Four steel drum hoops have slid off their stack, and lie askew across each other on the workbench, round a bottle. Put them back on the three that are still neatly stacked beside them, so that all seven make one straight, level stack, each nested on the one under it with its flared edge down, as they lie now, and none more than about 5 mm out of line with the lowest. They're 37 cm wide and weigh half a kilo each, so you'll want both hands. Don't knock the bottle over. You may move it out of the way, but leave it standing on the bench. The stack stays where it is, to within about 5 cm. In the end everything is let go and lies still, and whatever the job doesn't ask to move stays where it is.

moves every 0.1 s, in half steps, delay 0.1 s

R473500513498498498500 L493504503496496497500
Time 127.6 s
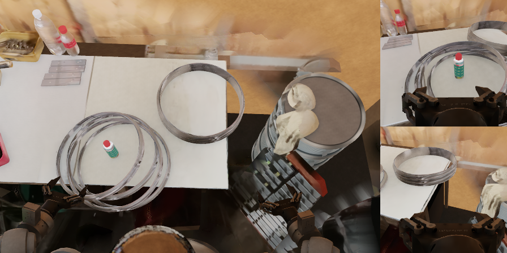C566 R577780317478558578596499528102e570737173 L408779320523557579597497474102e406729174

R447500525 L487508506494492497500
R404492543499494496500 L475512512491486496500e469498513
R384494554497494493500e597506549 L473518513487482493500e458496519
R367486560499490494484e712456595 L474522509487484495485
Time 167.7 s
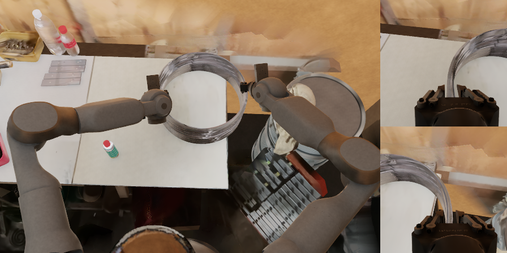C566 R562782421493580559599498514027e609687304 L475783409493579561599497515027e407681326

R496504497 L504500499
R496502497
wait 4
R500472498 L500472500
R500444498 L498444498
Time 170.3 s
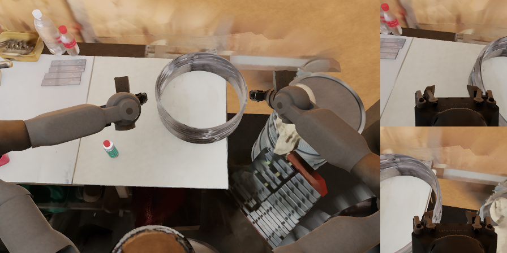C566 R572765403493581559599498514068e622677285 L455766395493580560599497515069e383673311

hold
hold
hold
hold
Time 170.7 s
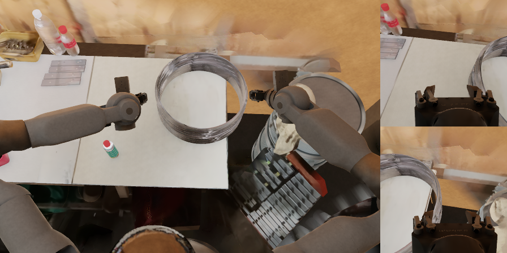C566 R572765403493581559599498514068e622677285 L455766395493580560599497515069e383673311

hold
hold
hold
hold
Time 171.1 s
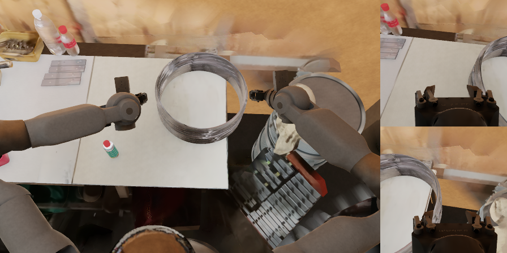C566 R572765403493581559599498514068e622677285 L455766395493580560599497515069e383673311

done
